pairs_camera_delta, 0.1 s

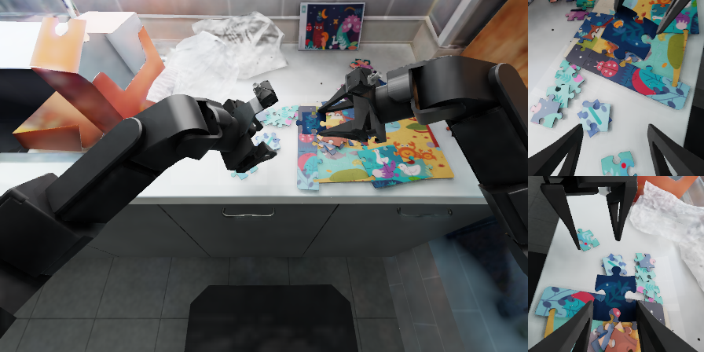R 111 -98 424, -77 11 63, -1 -99 17, 41. L 0 -67 448, 64 1 77, 40 85 -34, 62. Base. Camera 430, 0 -50 -87

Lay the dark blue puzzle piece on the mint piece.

R: rotation rx=+0.0 ry=+0.1 rz=-0.1 grip=-4 | L: position x=+12 y=-8 z=-7 rotation rx=+4.1 ry=+3.9 rz=+5.6 grip=+1 | base forward=+0 left=+0 turn_left=+0.0
